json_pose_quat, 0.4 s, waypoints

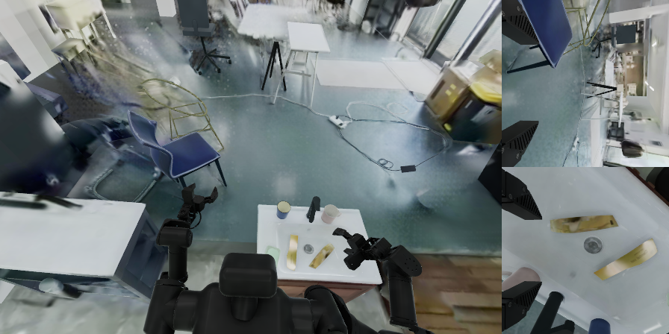R 373 -469 80, 45 21 -87, 66 57 48, 93. L 591 235 218, 95 -15 -27, -15 -99 1, 108. Camera -101 -2 1152, 67 0 -75, 4 -100 3
{"right": {"position": [0.373, -0.469, 0.080], "rotation": [0.166, 0.417, 0.872, 0.198], "gripper": 0.093}, "left": {"position": [0.591, 0.235, 0.218], "rotation": [0.051, 0.795, -0.057, 0.602], "gripper": 0.108}}

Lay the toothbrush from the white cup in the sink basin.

{"right": {"position": [0.369, -0.469, 0.102], "rotation": [0.170, 0.411, 0.874, 0.194], "gripper": 0.108}}
